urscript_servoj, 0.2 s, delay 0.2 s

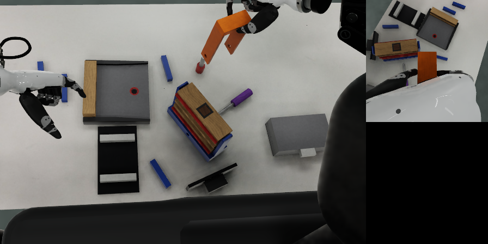R joints 86 -29 11 78 -69 26 -14, 481 -42 284, -13 49 -86, 90 43 11, 31, tips -36 119 222, -30 167 205, -40 120 159, -60 125 150, -80 130 142. L joints -51 69 -20 -79 86 -37 -35, 318 287 177, -45 -68 -57, 89 -38 -25, 93, tips 34 83 226, 22 197 199, 41 123 159, 61 128 151, 82 134 144. Camera 5 181 879, 39 -16 -91, -6 -99 14
servoj([1.4928, -0.5132, 0.1843, 1.3671, -1.2128, 0.4596, -0.2476]) # right
rq_move(173) # right
set_thumb([-0.036, 0.119, 0.222]) # right
set_index([-0.030, 0.167, 0.205]) # right
set_middle([-0.040, 0.120, 0.159]) # right
set_ring([-0.060, 0.125, 0.150]) # right
set_little([-0.080, 0.130, 0.142]) # right
servoj([-0.8853, 1.2002, -0.3482, -1.3851, 1.4954, -0.6461, -0.6192]) # left
rq_move(0) # left
set_thumb([0.034, 0.083, 0.226]) # left
set_index([0.022, 0.197, 0.199]) # left
set_middle([0.041, 0.123, 0.159]) # left
set_ring([0.061, 0.128, 0.151]) # left
set_little([0.082, 0.134, 0.144]) # left

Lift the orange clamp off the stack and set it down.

servoj([1.2685, -0.3681, 0.3756, 0.9754, -1.4427, 0.4772, -0.1943]) # right
rq_move(255) # right
